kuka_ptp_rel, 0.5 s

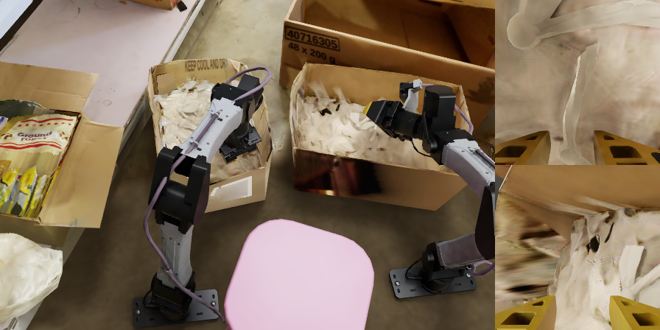R joints 0 76 46 -2 -36 40, 376 -210 195, 68 59 -43, 4 -61 -79, 31. L joints -29 110 96 -71 -1 -50, 336 129 126, 8 -1 -100, 36 -93 4, 26. Camera -310 177 1145, 51 -6 -86, -11 -99 0

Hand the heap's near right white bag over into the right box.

R: PTP_REL {A1 -0.78, A2 -2.81, A3 3.23, A4 -5.82, A5 -6.16, A6 -1.74}
R: GRIP(31.9)
L: PTP_REL {A1 0.34, A2 -0.55, A3 -0.72, A4 0.67, A5 0.21, A6 -0.24}
L: GRIP(8.4)
